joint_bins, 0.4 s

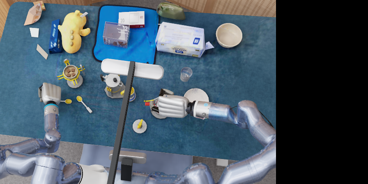R joints 34 -42 38 -107 23 -49 182, 318 -116 273, 36 7 -93, -21 98 0, 101, tips -21 69 139, -27 162 136, -27 82 75, -44 82 67, -61 88 57. L joints -6 -91 -33 -106 36 64 107, 346 389 28, 1 -12 -99, 100 9 0, 33, tips 33 93 116, 58 126 135, 54 83 87, 90 89 99, 80 91 59. Camera -82 -48 1505, 32 3 -95, 11 -99 0

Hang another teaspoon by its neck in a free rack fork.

128 128 128 128 128 128 128 251 128 128 128 128 128 128 128 128 128 128 128 128 128 128 128 128 122 130 138 133 125 124 75 128 128 128 128 128 128 128 128 128 128 128 128 128 128 128
